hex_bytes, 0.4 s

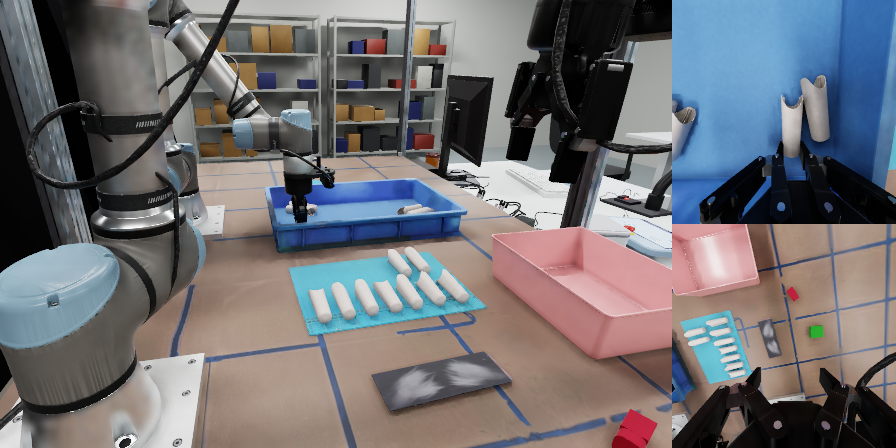R 204 98 384, -7 100 0, 1 0 -100, 87. L -98 426 1000, 0 100 0, 21 0 -98, 26. Camera 448, 0 37 93, 100 -1 0

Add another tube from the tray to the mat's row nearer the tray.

8008008008008008000137FB8037F7800800800FF2
